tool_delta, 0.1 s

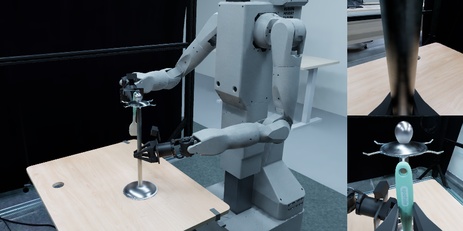R -164 426 1312, 23 15 -96, -97 0 -24, 17. L -151 606 1200, -99 14 -5, -5 0 100, 18. Base. Camera 775, 0 34 94, 100 0 0

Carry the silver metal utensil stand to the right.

R501500503500500500483 L500500500500500500482 B500500500
